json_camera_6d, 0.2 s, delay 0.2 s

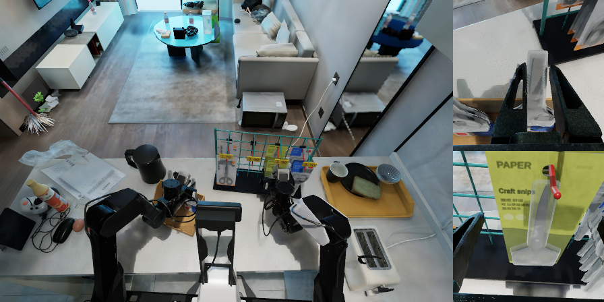R 209 92 935, 10 -62 78, 99 9 -6, 101. L -148 136 954, 31 -36 88, 93 29 -21, 19. Camera 1051, 1 -62 -79
{"right": {"position": [0.209, 0.092, 0.935], "rotation": [0.032, -0.778, -0.628, 0.994, 0.088, -0.059], "gripper": 0.101}, "left": {"position": [-0.148, 0.136, 0.954], "rotation": [0.179, -0.885, -0.430, 0.933, 0.292, -0.212], "gripper": 0.019}}

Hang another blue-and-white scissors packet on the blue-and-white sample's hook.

{"right": {"position": [0.205, 0.119, 0.905], "rotation": [0.043, -0.773, -0.634, 0.993, 0.101, -0.055], "gripper": 0.101}, "left": {"position": [-0.158, 0.142, 0.917], "rotation": [0.180, -0.886, -0.426, 0.934, 0.290, -0.209], "gripper": 0.000}}
